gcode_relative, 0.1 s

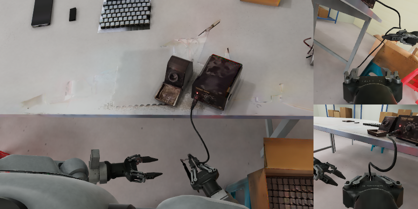R 287 -211 -69, 80 46 -38, 52 -85 8, 5. L 271 -96 -157, 20 -93 -31, -84 -33 43, 68. Camera 8 -219 856, 45 13 -88, 6 -99 -11

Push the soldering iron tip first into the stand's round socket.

T1 G91 G1 X-1.2 Y0.6 Z22.8 A0.0 B0.0 C0.0 S0.0
T2 G91 G1 X0.0 Y0.0 Z0.0 A0.0 B0.0 C0.0 S67.4
